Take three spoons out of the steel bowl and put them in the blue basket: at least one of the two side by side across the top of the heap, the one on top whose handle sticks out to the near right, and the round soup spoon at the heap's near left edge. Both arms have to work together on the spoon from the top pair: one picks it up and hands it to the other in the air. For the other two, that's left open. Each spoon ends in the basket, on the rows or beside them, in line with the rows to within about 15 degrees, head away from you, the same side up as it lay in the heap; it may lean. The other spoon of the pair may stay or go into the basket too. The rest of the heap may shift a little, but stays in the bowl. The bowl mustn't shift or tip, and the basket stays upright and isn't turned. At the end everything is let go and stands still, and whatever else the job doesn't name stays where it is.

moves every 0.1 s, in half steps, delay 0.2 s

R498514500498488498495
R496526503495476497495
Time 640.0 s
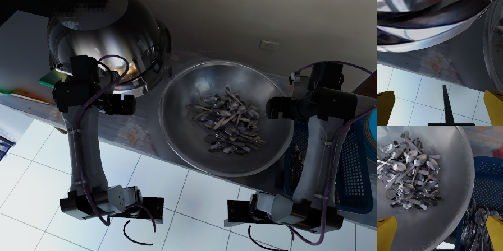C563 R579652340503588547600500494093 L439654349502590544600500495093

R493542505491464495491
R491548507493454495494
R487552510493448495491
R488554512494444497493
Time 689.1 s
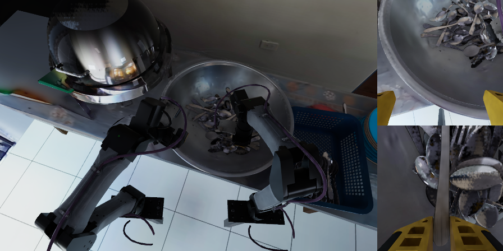C563 R553700338506600499532499595013 L484667337535576554584500445093

R544404468505548503490
R536412471505544503490
R521432475504532501490
R509450479502520502490
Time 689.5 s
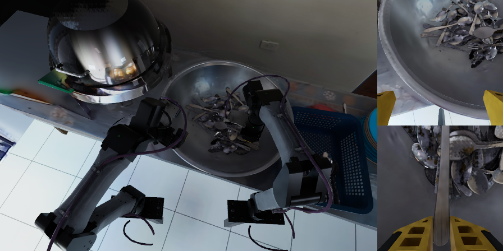C563 R560689336505600500551497586013 L484667337535576554584500445093

R503464481502512502490
R502466486504510501490
R503466490506508501490
R503466492506508501490
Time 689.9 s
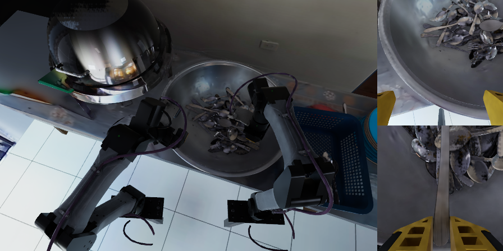C563 R561687335505600498556499583013 L484667337535576554584500445093

R503466492506506501490
R503466492508506501490
R503466494508506501490
R503466494508506501490
R503466494508506501490
R503466494508506501490
R503466494508508501490
R503470494506506501490
R501480494
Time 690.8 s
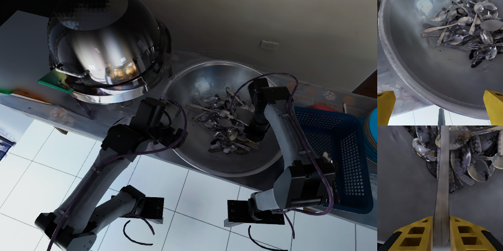C563 R561685334505600500557497582013 L484667337535576554584500445093

R501490494
R499494496
R500494498
R500494498
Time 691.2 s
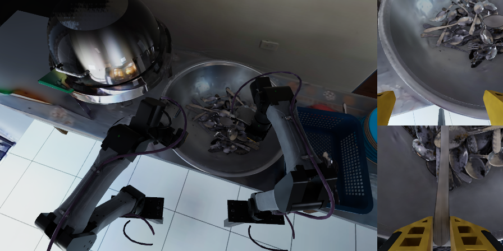C563 R561683334505600501558497582013 L484667337535576554584500445093

R500492498
R500494498
R500494498
R500494500
R500494500
R500494500
R500494500
R507484495506508501490
R515476490512516502490
R529462480518526501490
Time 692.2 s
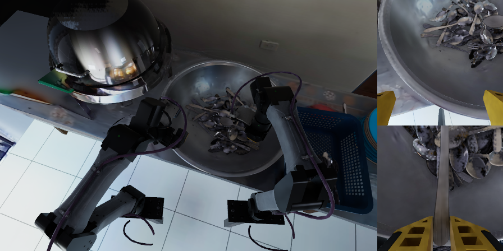C563 R562683334505600501559497581013 L484667337535576554584500445093

R540456470525534503490
R555460460522540501490
R562470453518544501490
R543492464508532501490
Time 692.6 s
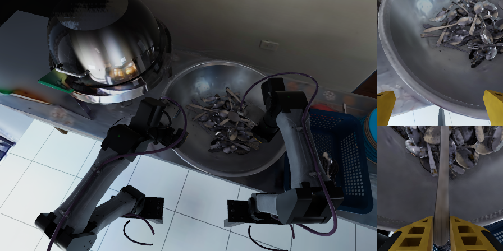C563 R568675330505599514571487569013 L484667337535576554584500445093

R545506461502528500490
R551512459498528500490
R558512455500530500490
R562510453500528500490
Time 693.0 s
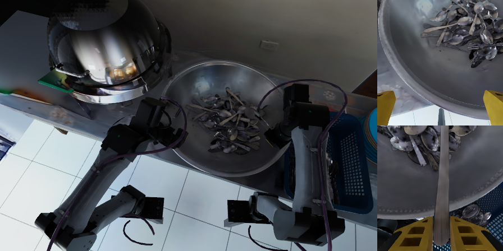C563 R577671323508598520583483552013 L484667337535576554584500445093

R560514451500522500490
R566518450498522498490
R544518466496510499490
R544520468496510501490
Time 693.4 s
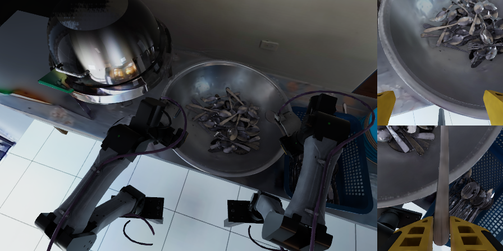C563 R588670314513597520593481532013 L484667337535576554584500445093

R550524465496512503490
R564526455496520503490
R567534456496520503490
R565544463499520504490
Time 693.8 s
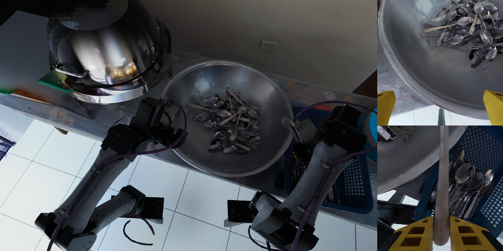C563 R597671307515597517597482518013 L484667337535576554584500445093

R563548471499518506490
R565560477497518508490
R568568480497518510490
R564572481497518510490
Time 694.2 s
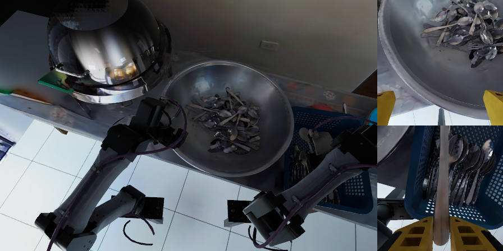C563 R605675298514598513599486502013 L484667337535576554584500445093

R562578481499518510490
R558582484499520510490
R556584484498520512490
R552590485498518512490
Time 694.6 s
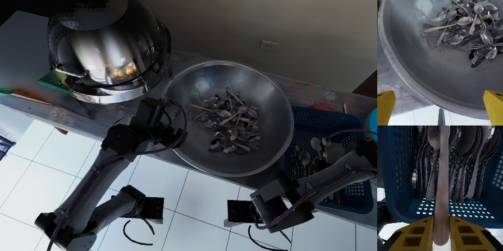C563 R613685293508599509599493487013 L484667337535576554584500445093

R548590485499518510490
R540588486499518510490
R531580494499514506490
R522570499501508504490
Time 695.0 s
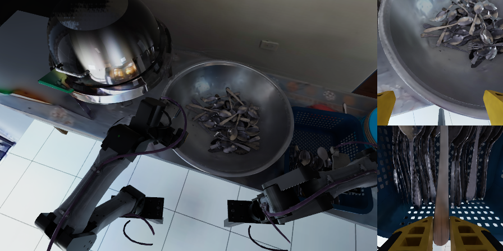C563 R619696289502600506597499476013 L484667337535576554584500445093

R514564502
R512556500
R508546501
R506544501
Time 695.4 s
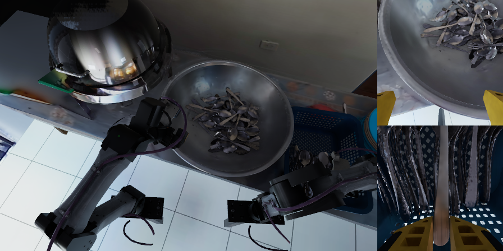C563 R621702288502600506596500473013 L484667337535576554584500445093

R502542502
R500546502
R498548502
R498548502
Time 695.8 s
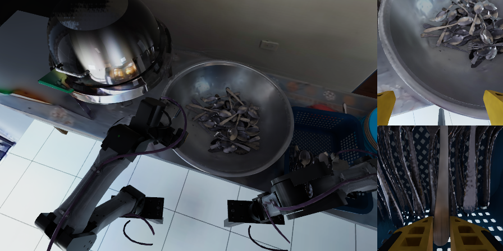C563 R622705288503600506596499473013 L484667337535576554584500445093

R498542502
R498536502
R496532503
R494530501
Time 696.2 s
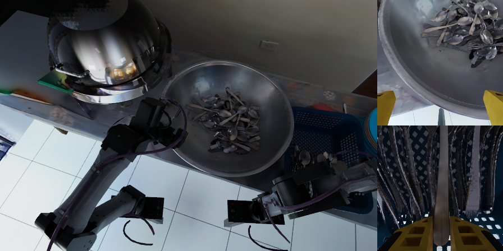C563 R623707289503600506596499473013 L484667337535576554584500445093

R494530501499502506490
R494528501499502506490
R494528501499500506490
R494528501499500506490
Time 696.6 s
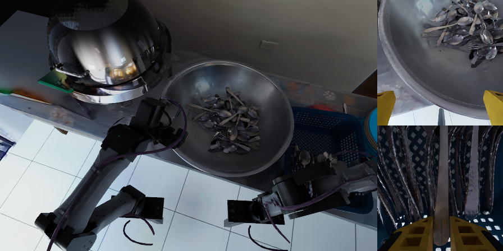C563 R623708289503600506596498472013 L484667337535576554584500445093

R494528501499500506490
R494528501499500506490
R494528501
R494528501
R494528501
R494524501
R496514501
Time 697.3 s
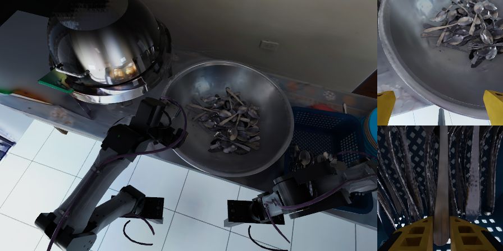C563 R622709288502600506596500472013 L484667337535576554584500445093

R500504502
hold
hold
hold
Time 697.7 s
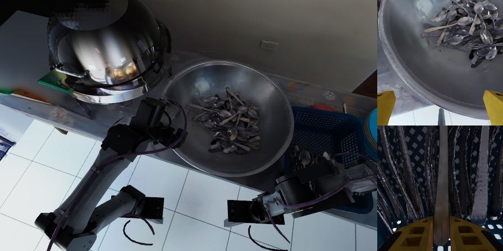C563 R622711288501600506596501472013 L484667337535576554584500445093

hold
R498500500500500500517
R498500500500500500517
R498500500500500500515
hold
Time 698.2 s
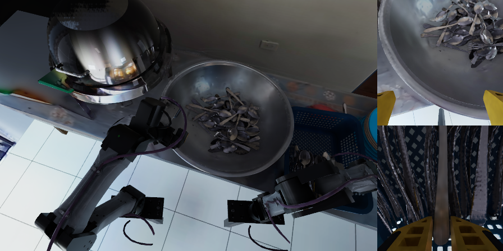C563 R622711288501600506596501472028 L484667337535576554584500445093

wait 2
R498478498
R498456500
R500420502502500500505
R503386504506500497505
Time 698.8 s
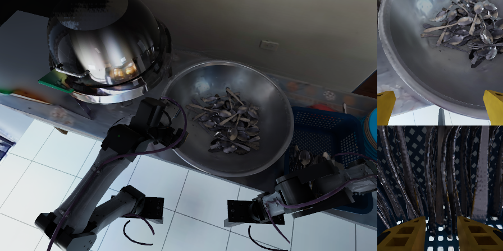C563 R622711288500600506596502472029 L484667337535576554584500445093

R504362514513498494523
R493356519522496495521
R485362524528496496536
R482368527530496496525
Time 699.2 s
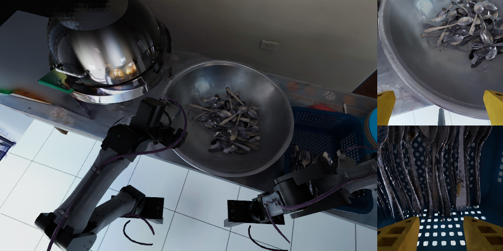C563 R626695291504599511596499472054 L484667337535576554584500445093

R479386525528494498527
R479400523526494496514
R480432513518494499508
R481456507510494501500
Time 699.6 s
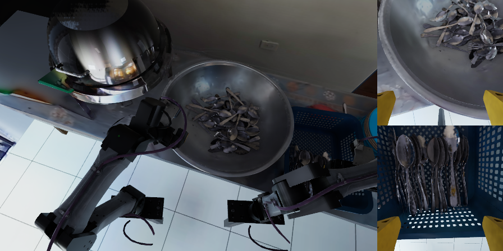C563 R626679295507597524596500471092 L484667337535576554584500445093

R484470500506496499500
R490474499504496497500
R494474499503496495500
R496474499503496494500
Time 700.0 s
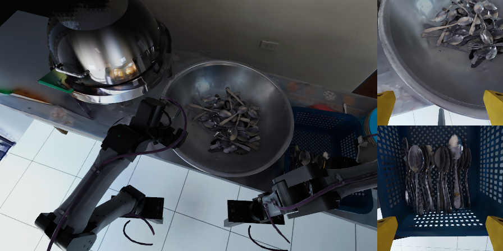C563 R624677296505596528596503472092 L484667337535576554584500445093

R496474499503496494500
R496474499503496494500
R496474499503496494500
R495474497503496494500
R495474497503496494500
R498478498501496494500
R496478499501498494500
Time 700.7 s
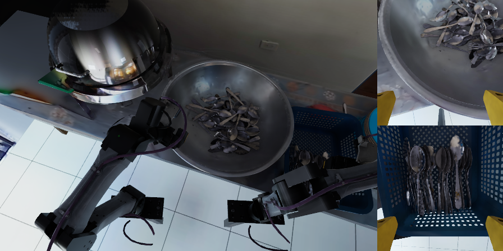C563 R624676296505596529596504472092 L484667337535576554584500445093

R498478498501498494500
R498478498501498494500
R498480498501498494500
R498480498501498494500
R496480499501498494500
R496480499501498494500
R498480498501498494500
R496480499501498494500
R496480499501498494500
R496480499501498494500
R498480498501498494500
R496480499501498494500
R498482498501498494500
R498486498
R498486500
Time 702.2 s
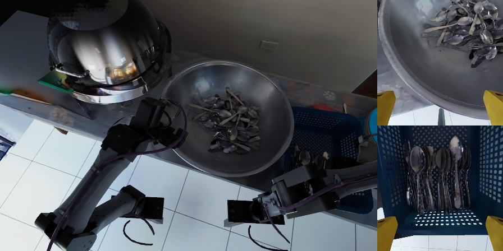C563 R624675296505596529596503472092 L484667337535576554584500445093

R498488500
R498488500
R498488500
R498488500
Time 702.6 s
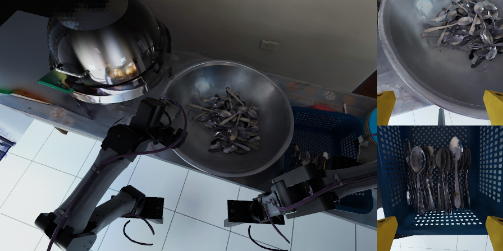C563 R624675296506596529596503473092 L484667337535576554584500445093

done
